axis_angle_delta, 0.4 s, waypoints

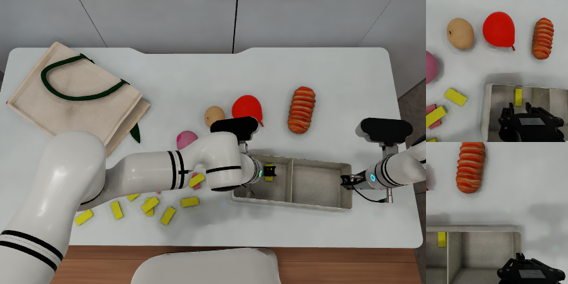R 267 -343 64, 0 0 -100, -12 -99 0, 2. L 304 -121 62, 15 -32 -94, -2 -95 32, 32. Camera 149 -6 841, 30 1 -96, -1 -100 -1

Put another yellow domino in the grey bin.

right position: 0.0 0.0 0.0; gripper: 0.0
left position: 0.4 6.8 5.1; rotation: 0.24 0.23 0.94 15.3; gripper: 3.2
